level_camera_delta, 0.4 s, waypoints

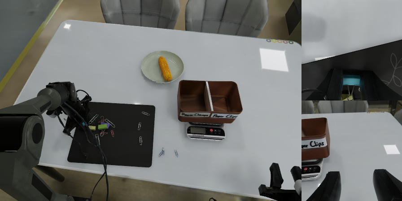R 352 556 128, 16 32 93, 99 -3 -16, 36. L -256 717 341, 1 100 1, 38 -1 92, 17. Camera 733, 0 85 53, 100 0 0

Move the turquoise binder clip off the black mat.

R500500500500500500501 L501461502500500500493
